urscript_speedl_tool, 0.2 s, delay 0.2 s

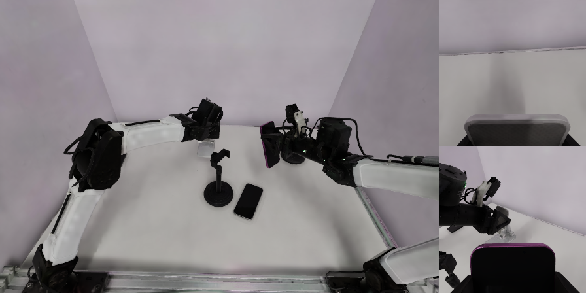R 171 411 536, -69 15 70, 72 14 68, 71. L -44 498 687, 6 53 85, 100 1 -7, 64. Camera 672, 1 66 75, 100 -2 0

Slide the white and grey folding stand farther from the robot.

speedl(in_tool([0.000, 0.000, 0.000, 0.00, 0.00, 0.00]), a=5) # right
rq_move(176) # right
speedl(in_tool([0.045, 0.042, 0.081, -0.05, 0.12, -0.07]), a=5) # left
rq_move(191) # left
